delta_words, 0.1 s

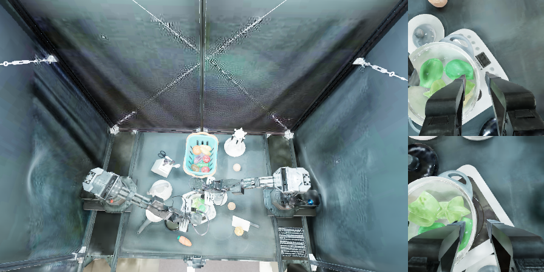R -2 1164 211, -51 86 -3, 16 13 98, 25. L -21 1159 105, 61 79 3, -16 15 -98, 25. Camera 1248, 1 90 44, 100 -1 0

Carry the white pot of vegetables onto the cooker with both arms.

R right 2 up 18 away 1 tipaway 0 open 1 L left 3 up 17 near 2 tipaway 0 open 1
